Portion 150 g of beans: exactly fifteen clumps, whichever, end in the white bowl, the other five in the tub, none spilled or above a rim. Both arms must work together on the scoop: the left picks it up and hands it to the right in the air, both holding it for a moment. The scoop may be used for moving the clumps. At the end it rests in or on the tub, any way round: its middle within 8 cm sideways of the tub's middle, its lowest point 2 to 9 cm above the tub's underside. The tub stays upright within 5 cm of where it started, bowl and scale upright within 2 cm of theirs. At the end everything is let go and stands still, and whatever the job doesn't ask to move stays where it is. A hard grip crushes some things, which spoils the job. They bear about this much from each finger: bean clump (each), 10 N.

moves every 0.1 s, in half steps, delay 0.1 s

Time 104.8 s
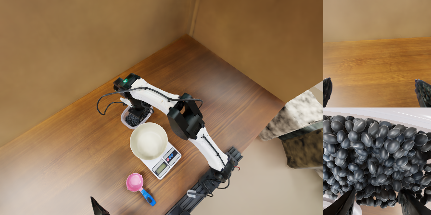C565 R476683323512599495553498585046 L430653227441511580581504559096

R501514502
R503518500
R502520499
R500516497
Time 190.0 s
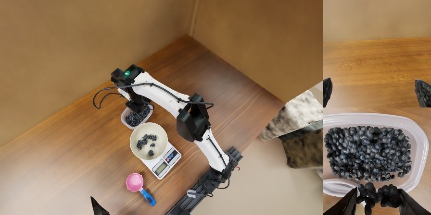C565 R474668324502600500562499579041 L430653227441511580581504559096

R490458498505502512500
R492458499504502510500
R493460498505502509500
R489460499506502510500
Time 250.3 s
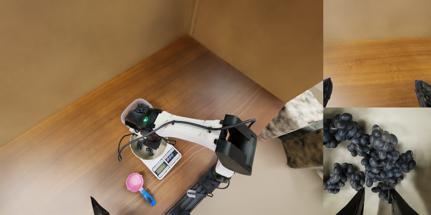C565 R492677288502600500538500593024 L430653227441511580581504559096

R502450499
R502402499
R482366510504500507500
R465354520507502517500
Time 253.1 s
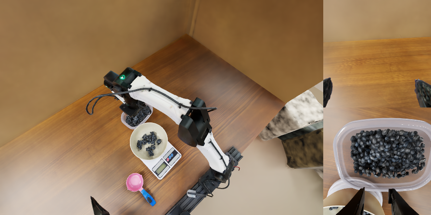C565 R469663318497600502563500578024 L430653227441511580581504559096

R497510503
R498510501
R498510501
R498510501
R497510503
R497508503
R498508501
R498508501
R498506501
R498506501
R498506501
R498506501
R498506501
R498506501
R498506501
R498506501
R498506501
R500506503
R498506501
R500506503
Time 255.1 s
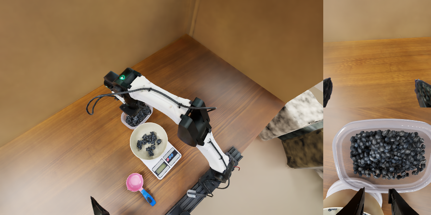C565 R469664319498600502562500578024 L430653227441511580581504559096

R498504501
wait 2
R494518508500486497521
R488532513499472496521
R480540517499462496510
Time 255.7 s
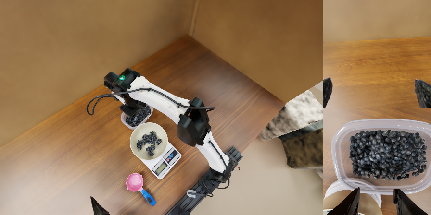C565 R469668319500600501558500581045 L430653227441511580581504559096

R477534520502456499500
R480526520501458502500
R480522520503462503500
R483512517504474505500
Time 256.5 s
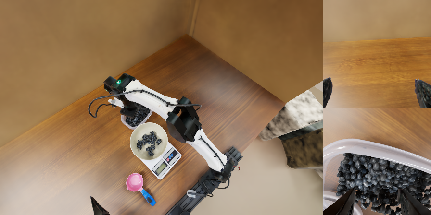C565 R465678323500600501534499594045 L430653227441511580581504559096

R504516502
R504520502
R506520500
R504518502
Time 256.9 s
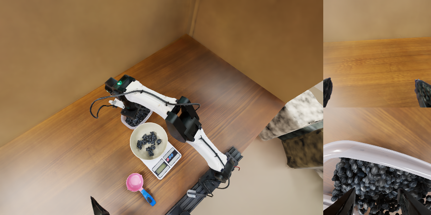C565 R465681323500600501533499594045 L430653227441511580581504559096

R505518503
R506512500
R504506502
hold
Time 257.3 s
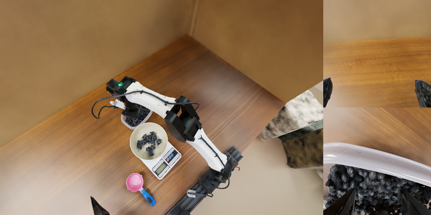C565 R465683323500600500533500594045 L430653227441511580581504559096

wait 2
R501506502
R503512500
R502514499
R503514497
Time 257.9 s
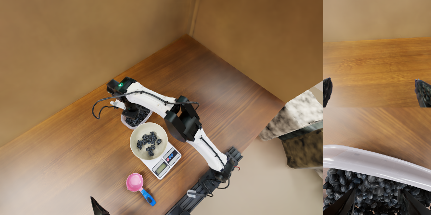C565 R465684323500600500533500594045 L430653227441511580581504559096

R502514499
R502516499
R503512497
R502508499
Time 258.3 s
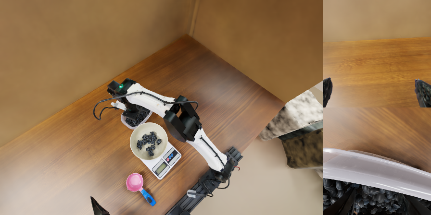C565 R465686323500600501533499594045 L430653227441511580581504559096

R503508497
R502506499499500498494
R502504499499500498494
hold
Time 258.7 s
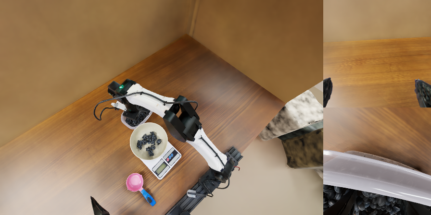C565 R465687323500600500533500594041 L430653227441511580581504559096

hold
hold
hold
hold
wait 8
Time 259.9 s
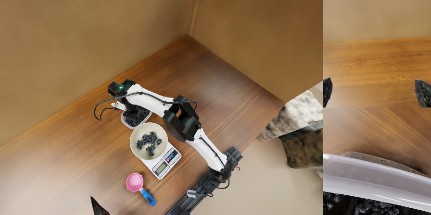C565 R465687323500600500533500594040 L430653227441511580581504559096

hold
R500498500500500500506
R502500499500500500506
R502500499500500500495
R502500499500500500493
hold
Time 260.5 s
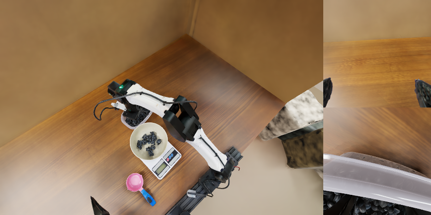C565 R465687324500600500533500594039 L430653227441511580581504559096

R502498499
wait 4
R502500499500500500506
R502500499500500500506
R502500499500500500495
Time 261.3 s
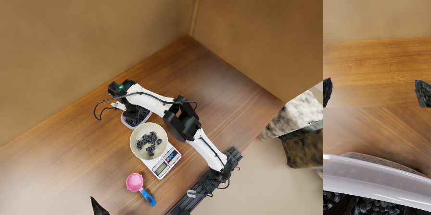C565 R465687324500600500533500594044 L430653227441511580581504559096

R502500499500500500493
R503500497
R503498497
R504470499
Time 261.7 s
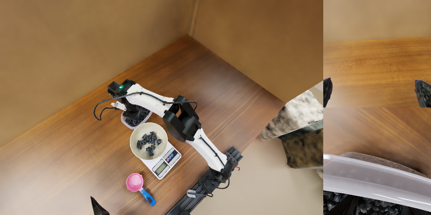C565 R465687324500600500533500594038 L430653227441511580581504559096

R504440499
R498414501503508503500
R497408503505514506500
R506418498507530508500
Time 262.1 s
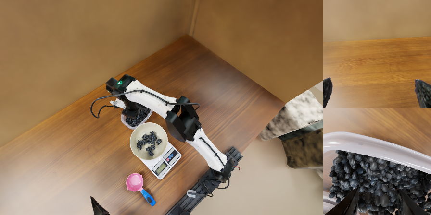C565 R467677322503600499534500594038 L430653227441511580581504559096

R512424492506542510500
R518414487506550510500
R522404483506554510500
R518426487505542509500
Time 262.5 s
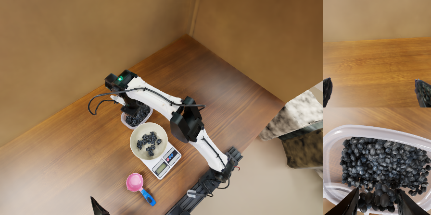C565 R469669321500600500552500585038 L430653227441511580581504559096

R511454491504528507500
R509476492503516503500
R508484493501510502500
R508480493503506503500
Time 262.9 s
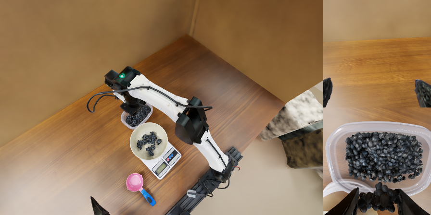C565 R470666321499600501560500580038 L430653227441511580581504559096

R506478495
R506476495
R503472497504504505500
R503474497504504505500
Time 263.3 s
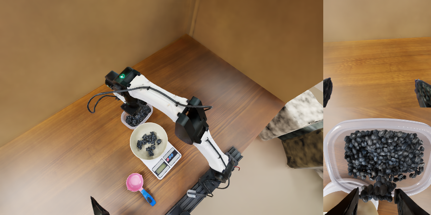C565 R470666320500600500561500580037 L430653227441511580581504559096

R503472497504504505500
R503472497504504505500
R503472497504504505500
R502472499505504506500
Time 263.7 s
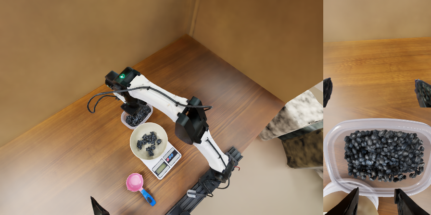C565 R470666320500600500561500579037 L430653227441511580581504559096

R502474499505504506500
R503474497504504505500
R503474497504502505500
R503472497504502505500
R503472497504502505500
R503472497504502505500
R502472499505502506500
R502472499505502506500
R503472497504502505500
R503472497504502505500
R503472497504502505500
R502472499505502506500
R490456479505502509508
R480438459508502512508
R472422447509502516500
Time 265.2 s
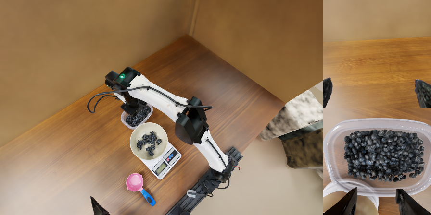C565 R470666320500600501562500579045 L430653227441511580581504559096

R465412435510500518500
R471428446508502515500
R475446466506504513500
R488480489504506507500
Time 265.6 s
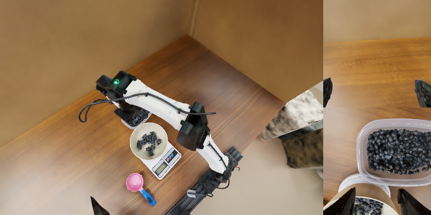C565 R465659311495600503560500580045 L430653227441511580581504559096

R495498504503504503500
R501510507
R501520510500504500500
R505524509
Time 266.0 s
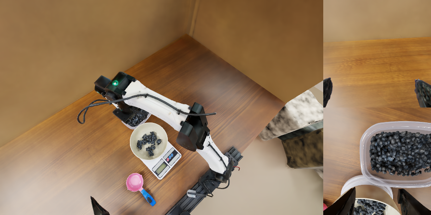C565 R464660312495600503561501580045 L430653227441511580581504559096

R506524510499504496500
R507526508
R505528506
R505532506498500494500
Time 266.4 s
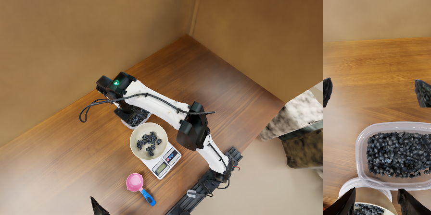C565 R464661313495600503562501579045 L430653227441511580581504559096

R507534508496500493500
R505532509498500494500
R504524505
R501514502
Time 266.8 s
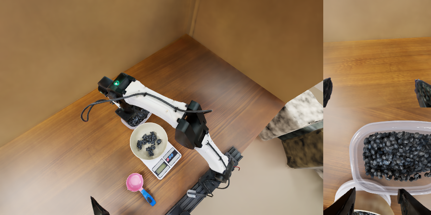C565 R465665314497600502562500579045 L430653227441511580581504559096

R502512499
R503512500
R503512500
R503512500
R503512500
R503512500
R503512500
R503512500
R503512500
R503512500
R503510500
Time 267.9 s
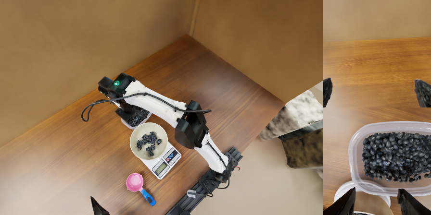C565 R465665314497600502562500579045 L430653227441511580581504559096

R503506500
R500504500
hold
hold
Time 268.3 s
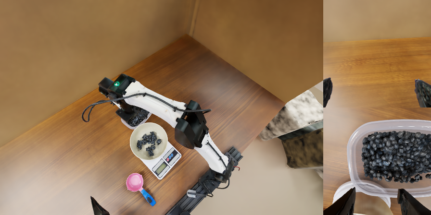C565 R465666314498600502562500579045 L430653227441511580581504559096

hold
R508518515499516498500
R515536527497530497500
R522550531495538494500
R522552528495540494500
R514536517496530495500
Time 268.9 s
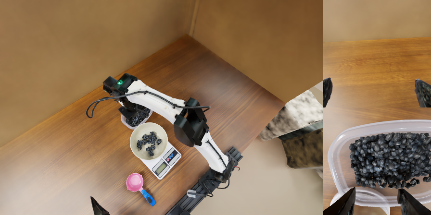C565 R468673319499600501572500569045 L430653227441511580581504559096

R509530508497522497500
R505526506499514498500
R507528505499512498500
R505520503499510498500
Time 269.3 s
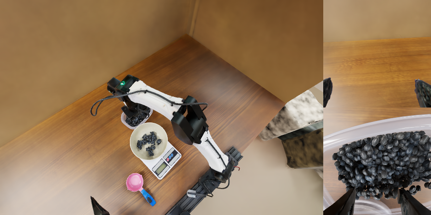C565 R469677321500600500577500564045 L430653227441511580581504559096

R504518502499508498500
R501518502
R503520500
R506522500
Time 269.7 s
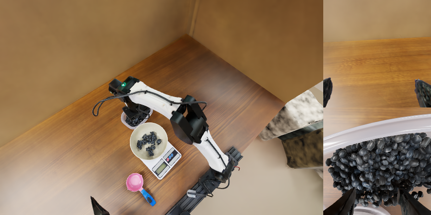C565 R469680321500600500578500562045 L430653227441511580581504559096

R506522500
R506516500
R503510500
R502504499
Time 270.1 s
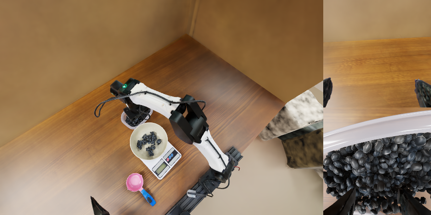C565 R470682321500600500578500562045 L430653227441511580581504559096

R500504500
R500504500
R502504499
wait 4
R500508500
R500514500499502498500
R502516499
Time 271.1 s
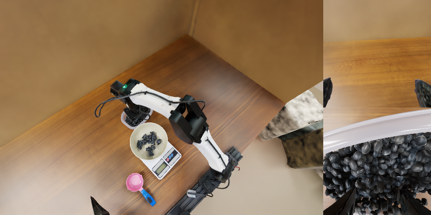C565 R470683321500600500579500561045 L430653227441511580581504559096

R502520499
R502520499
R502520499
R502514499
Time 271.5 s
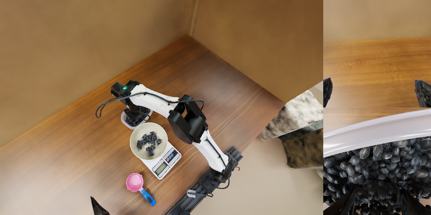C565 R469686321501600500579500561045 L430653227441511580581504559096

R502508499
R500504500500500500494
R500504500500500500494
hold
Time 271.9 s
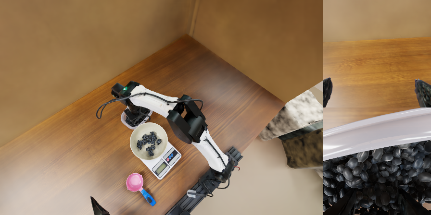C565 R470687321501600500579500561040 L430653227441511580581504559096

hold
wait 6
R502462499
R502424499
R497394500503488503500
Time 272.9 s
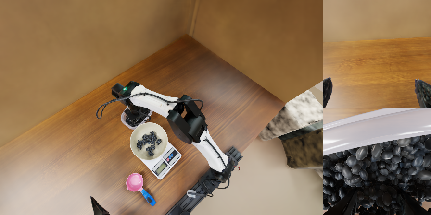C565 R472684320505600497579498561040 L430653227441511580581504559096

R485382508508478512500
R490386504509462513500
R491384502510450515500
R490404501510460515500
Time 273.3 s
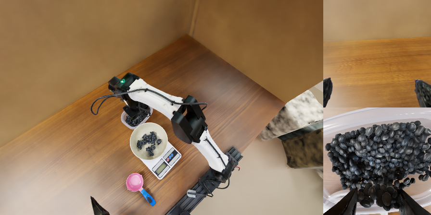C565 R472674320505600497573499568040 L430653227441511580581504559096

R487422503512474516500
R491438502509484513500
R493442501511490512500
R493442501509492513500
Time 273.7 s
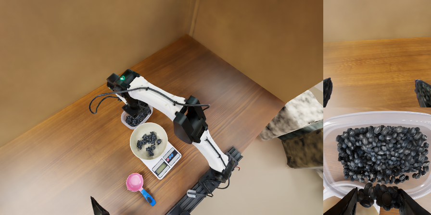C565 R471670320503600498564499576040 L430653227441511580581504559096

R493442501508494512500
R494444500508494512500
R492446499508496512500
R493446501508496512500
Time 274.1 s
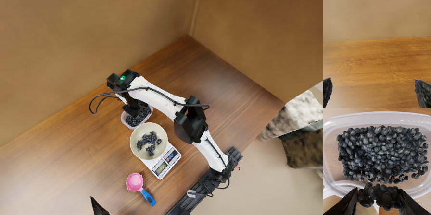C565 R471670320503600498564499577040 L430653227441511580581504559096

R494446500508496512500
R492446499508496512500
R493446498508496512500
R494446500508496512500
R494446500508496512500
R494446500508496512500
R493446498508496512500
R493446498508496512500
R494446500508496512500
R494446500508496512500
R494446500508496512500
R494446500508496512500
R493446498508496512500
R494452500508496509500
R497468500505496506500
R497484500
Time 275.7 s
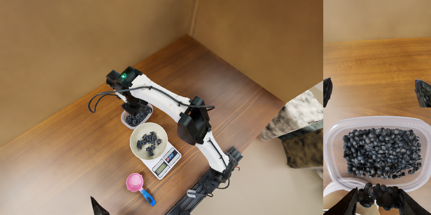C565 R471665320499600501563500577040 L430653227441511580581504559096

R497486500
R498486501
R510466484501494502500
R521446463503488503500
